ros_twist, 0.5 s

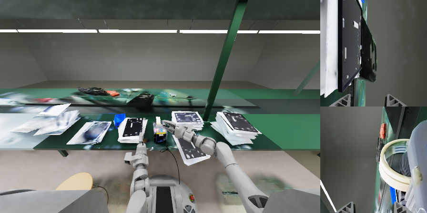R 448 -14 181, 64 76 -5, -3 -4 -100, 38. L 385 170 114, 99 16 -5, 5 1 100, 32. Base. Camera -119 25 672, 87 0 -50, 0 -100 0

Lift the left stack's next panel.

right_twist: {linear: {x: -0.013, y: 0.059, z: 0.012}, angular: {x: 0.02, y: -0.02, z: 0.16}}
right_gripper: {position: 0.042}
left_twist: {linear: {x: 0.005, y: -0.003, z: -0.020}, angular: {x: 0.00, y: 0.00, z: 0.01}}
left_gripper: {position: 0.032}
cmd_vel: {linear: {x: 0.000, y: 0.000}, angular: {z: 0.000}}
